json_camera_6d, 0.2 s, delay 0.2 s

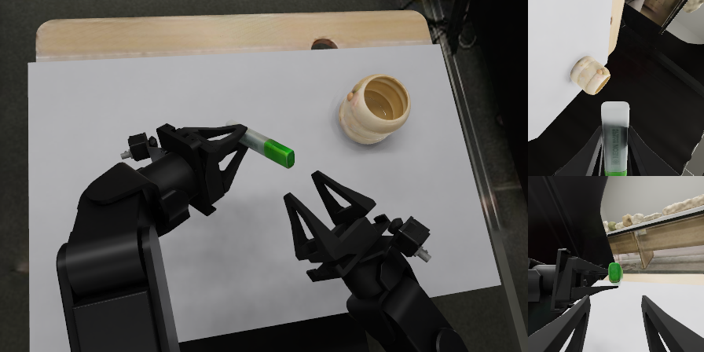R 51 18 418, -59 -80 3, 69 -49 53, 49. L -33 -48 449, 67 -51 54, -7 -77 -63, 22. Base. Camera 609, 14 -22 -97
{"right": {"position": [0.051, 0.018, 0.418], "rotation": [0.409, -0.338, -0.848, 0.693, -0.489, 0.529], "gripper": 0.049}, "left": {"position": [-0.033, -0.048, 0.449], "rotation": [-0.740, -0.386, 0.551, -0.070, -0.770, -0.634], "gripper": 0.022}, "base": [0.000, 0.000, 0.000]}

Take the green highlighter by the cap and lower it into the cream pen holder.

{"right": {"position": [0.046, 0.006, 0.419], "rotation": [0.405, -0.336, -0.850, 0.697, -0.487, 0.525], "gripper": 0.050}, "left": {"position": [-0.032, -0.048, 0.448], "rotation": [-0.740, -0.386, 0.551, -0.071, -0.770, -0.634], "gripper": 0.000}, "base": [0.000, 0.000, 0.000]}
